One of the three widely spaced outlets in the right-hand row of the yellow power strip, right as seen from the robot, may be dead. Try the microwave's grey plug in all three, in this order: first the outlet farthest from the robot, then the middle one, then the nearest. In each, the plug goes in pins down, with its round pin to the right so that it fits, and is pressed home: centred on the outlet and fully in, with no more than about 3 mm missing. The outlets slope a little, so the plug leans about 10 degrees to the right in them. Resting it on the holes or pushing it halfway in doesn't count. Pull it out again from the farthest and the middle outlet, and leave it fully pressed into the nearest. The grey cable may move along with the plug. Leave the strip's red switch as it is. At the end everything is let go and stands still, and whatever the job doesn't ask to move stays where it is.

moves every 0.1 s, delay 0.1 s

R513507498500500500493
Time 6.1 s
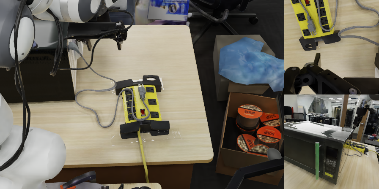C547 R475711490512599512401511511088e434598379

R526514496500500500493
R536519495500500500495
R542525495500499500493
R542529496501499500493
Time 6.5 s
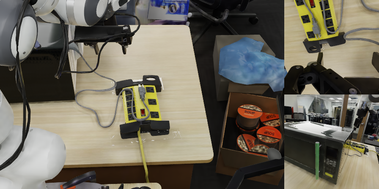C547 R482715488512599511401511512080e435598382

R532524499501499500495
R529526500501499500493
R528528500501499500493
R528531501508497501486
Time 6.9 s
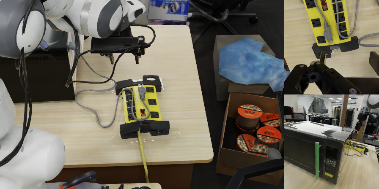C547 R491723487512599511401511512067e438599388

R528533501514494502493
R523532499518492502487
R517524495514494501493
R513518495512494500495
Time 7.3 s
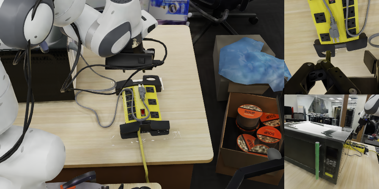C547 R497732487507596527400505508053e440601395

R510512497510495499500
R507507499507496498500
R506508500508495499493
R505507501508496499493
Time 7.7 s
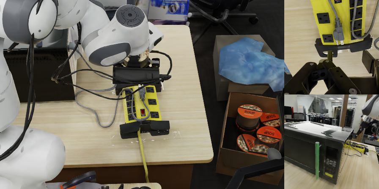C547 R499736487504593535400503505051e441602399

R507510501511495499495
R510510502511495499500
R511511503513494499500
R511510504513494500500
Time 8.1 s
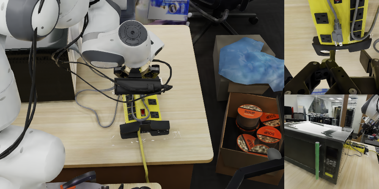C547 R499739486503589546400502501046e442603401

R509509506513493501500
R508505507511494501500
R507504508513494501500
R506504508516493501500
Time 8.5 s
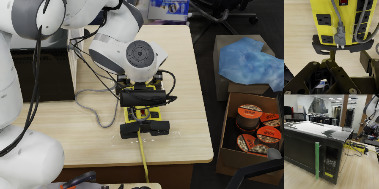C547 R500742486498583555400500496046e444604403

R507504506515494501500
R509503504517493501500
R508501504520492502500
R507500504516494501500
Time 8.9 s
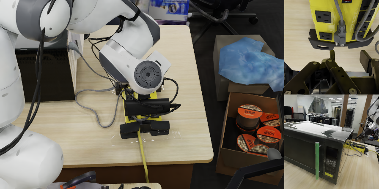C547 R500744487491573568401499489046e447605405

R507500501510497500500
R504499502505499499500
R501496504503499499500
R501495504
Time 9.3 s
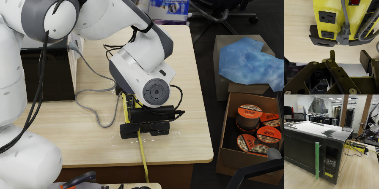C547 R502745487490568572401499487046e450606406

R501496504
R501496504
R501496504
R501496504
R501496504
R502496503
R502497502
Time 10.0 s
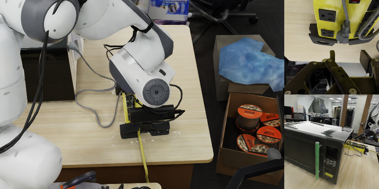C547 R502744487489568573401499486046e450606406

R502498501
R501498500
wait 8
R501506502501500500500
R501513504502499500500
R501521505503499500500
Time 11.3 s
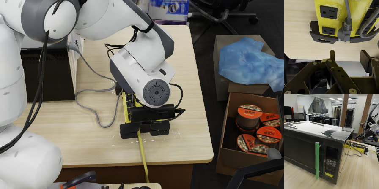C547 R502744488490566575401500486046e451607407

R501527504
R502526503501499501500
R502524503
R503521503
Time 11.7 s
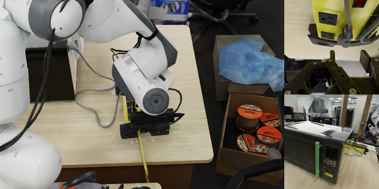C547 R501749489489564576401500485046e453609410

R502519503
R502518503
R501516502
R501516502
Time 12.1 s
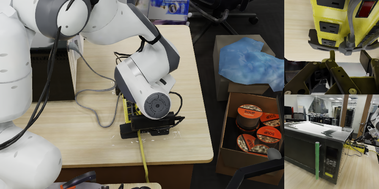C547 R502752489489563577401500485046e454611413

R500516501
R500513501
R500511501
R500509501
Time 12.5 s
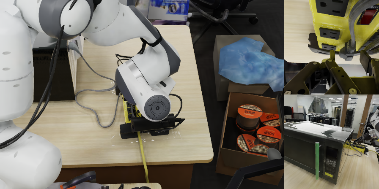C547 R502754489489563576401500485046e455612415

R500508501
R500507501
R500507501
R499506501
R499505501
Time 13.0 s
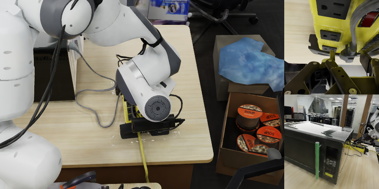C547 R502755489489564576401500485046e456613415

R499505501
R499505501
R499505501
R499505501
R499504501
R499504501
R500503500
hold
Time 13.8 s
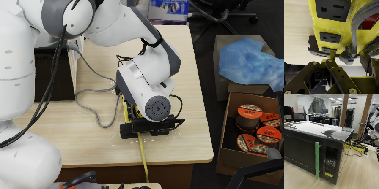C547 R502756490488564576401500485046e456613416

hold
hold
hold
R499501500500500500460
R499501500500500500460
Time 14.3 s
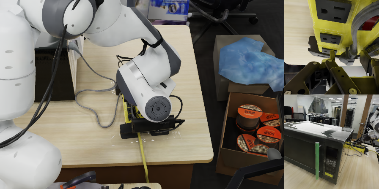C547 R502756489488564576401500485043e456613416

R500500500500500500460
R500500500500500500468
R500500500500500500476
R500500500500500500476
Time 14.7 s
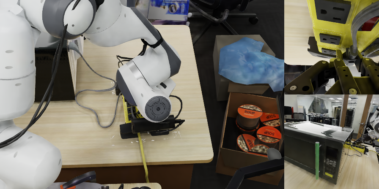C547 R502756489488564576401500485024e456613416

R500500500500500500476
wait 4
R500490500
R500480500
R500477500491499499490
R499475498483499499490
R500475499476499498490
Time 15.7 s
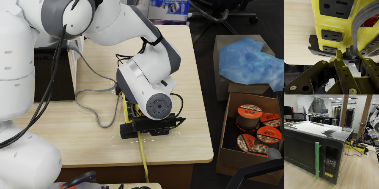C547 R503754489487568572401499483024e454612415

R499475502473499498490
R500477503472500497490
R502479502472501497490
R505482502472502496490
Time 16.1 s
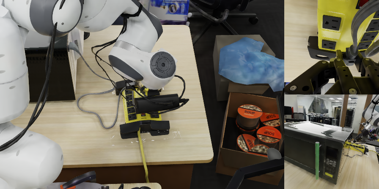C547 R502750490485586549402495479024e449609412

R508483501473502495490
R510484502473503495490
R510484503474503495490
R510486505473502496490
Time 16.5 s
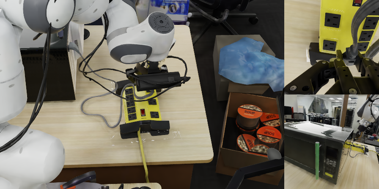C547 R503746490488597522403493479024e446609414

R512489506472502496490
R515492508472501496490
R516495510471501495490
R518496511471501494490
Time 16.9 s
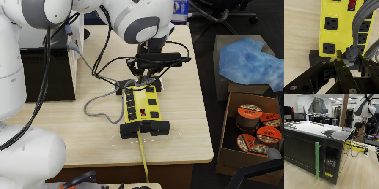C547 R504743490488599495403487479024e445613420

R519497512470501493490
R519498513470500493490
R520498513470500492490
R520499514470499492490
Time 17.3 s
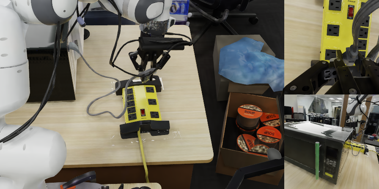C547 R506743491489594467403482481024e445623432

R520500514471499491490
R518500513478500491490
R516502512479500491490
R514501510478499492490
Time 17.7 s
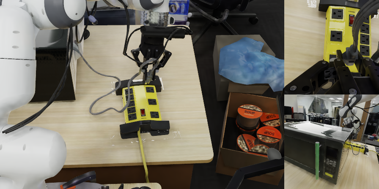C547 R508745492493583445403480483024e447637443

R512499509481500492490
R511500511488500492490
R509501511493500493490
R507497509497501493490
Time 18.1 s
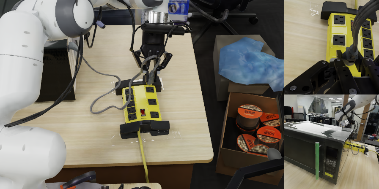C547 R510748492495574433403479485024e449648449

R506493508498501494490
R504490507499501494490
R503489506499501494490
R503490506499501494490
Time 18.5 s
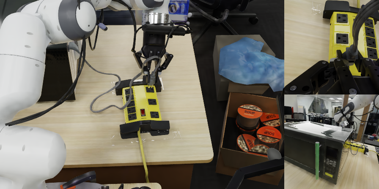C547 R511748493495574433403480485024e450651450

R502490505499501494490
R502490505499501494490
R502491505499501494490
R502491505499501494490
R502491505499501494490
R502491505499501494490
R502491505499501494490
R501492504499501496490
R500494503499501497490
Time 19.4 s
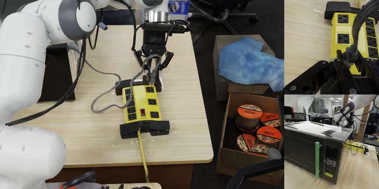C547 R511747494498574432403483485024e450651450

R500496501
hold
hold
hold
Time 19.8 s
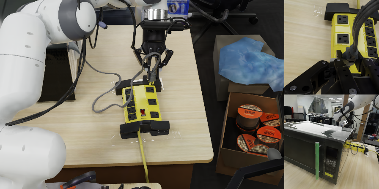C547 R511746494498573432402484486024e450651450

hold
R500503499
R500506498
R500509497
R499511497
R499512498
R499512499
R500510500
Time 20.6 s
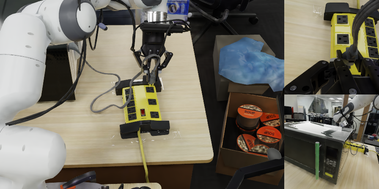C547 R511748493498572431402484486024e450652450

R501507501
R502506501
R502505501
R502505502
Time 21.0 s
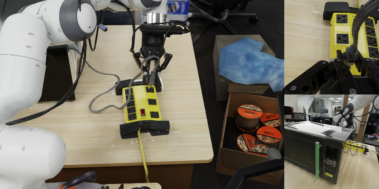C547 R510749493498572431402484487024e450653450

R502505502
R502505502
R502505502
R502505502
R501504501
R501503500
R500502498
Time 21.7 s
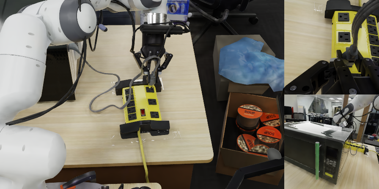C547 R511749494499573432402485486024e450653450

R499502498
R499502498
R499501498
R499501498
R499501498
R499501498
R499501498
R499500499
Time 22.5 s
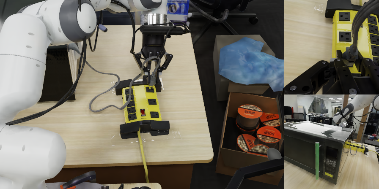C547 R511750494499573432402485486024e450653450

R498499499
R498498500
R498498500
R498498500
R498498500
R498497500
R499495500
R498496500
R498498500
R498498500
R498498500
R498498500
R498498500
R499498500
R499498500
R499498499
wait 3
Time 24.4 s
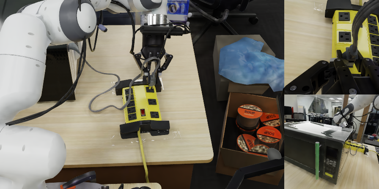C547 R511750494498573432402485486024e450652450

hold
hold
R500500499
R500501499
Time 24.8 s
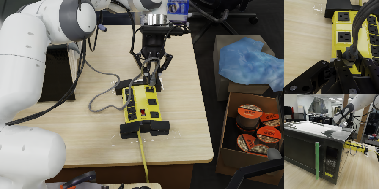C547 R511750493498573432402485486024e450652450

R500502499
R499502500
R499503500
R499502500
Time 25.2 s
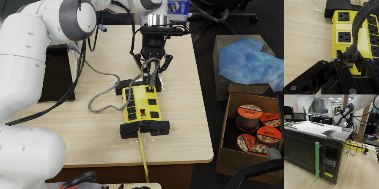C547 R511751493498573432402484486024e450652450

R500502500
R500502501
R500503501
R500503501
R500504501
R500506502
R500507502
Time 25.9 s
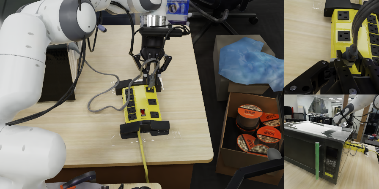C547 R510751493498573432402484486024e450652450

R500510502
R500512502
R500513501
R500512501
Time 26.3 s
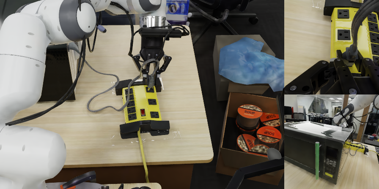C547 R510752493498574433402485486024e450652450

R500510502
R500509502
R500508503
R500508503
R500508503
R500508503
R500508503
R500508503
R500507503
R500507503
R499512502
R498516501
R498518501
R497521501
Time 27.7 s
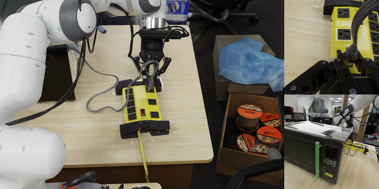C547 R510754493498574432402485486024e450653450

R497524501
R497524501
R497525501
R496525501
R496525501
R496525501
R497522501
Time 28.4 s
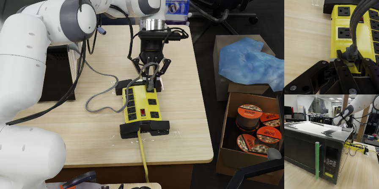C547 R510756493499573432402485486024e450653451

R497519501
R497519501
R497520501
R497520501
R497520501
R497520501
R497520501
R497520501
R497520501
R497520501
R497520501
R499508502
R501496502
R504482502
R506469502
R507462502
R508456502
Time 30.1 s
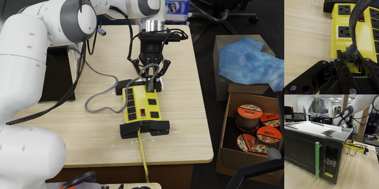C547 R510756493499573432402485486024e450653451

R508457501
R508461501
R507468499
R506476493
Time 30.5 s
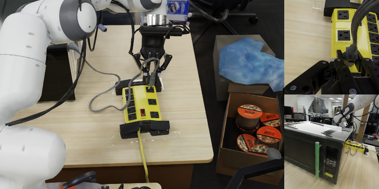C547 R511749495498575434402486487024e450651450

R507484478
R508487466497498501490
R507488466498498501490
R506489467
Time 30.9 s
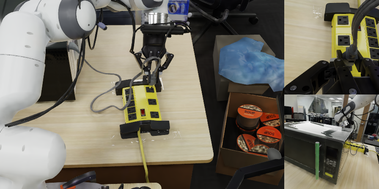C547 R512748490498574432402486488024e450648448

R504489469
R503489471500497501490
R502489474500497501490
R502491479500497501490
